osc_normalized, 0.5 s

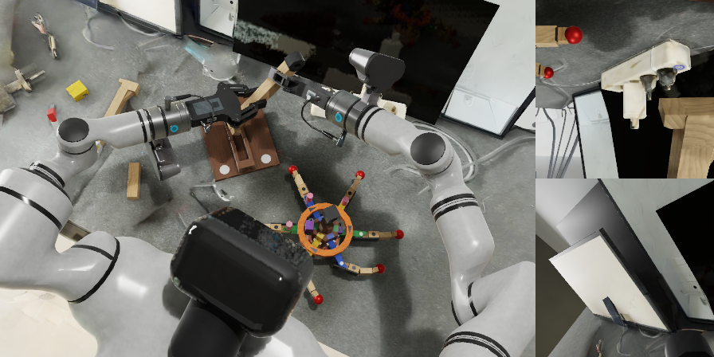R 449 176 259, 24 89 -38, 59 -44 -68, 22. L 410 204 214, 79 -57 -21, 59 81 -1, 22. Camera 2 -65 1013, 32 19 -93, 51 -86 0

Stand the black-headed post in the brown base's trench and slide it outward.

[-0.005, 0.001, -0.003, 0.000, 0.000, 0.000, 0.99, -0.146, 0.101, 0.046, -0.003, -0.003, -0.004, -0.25]
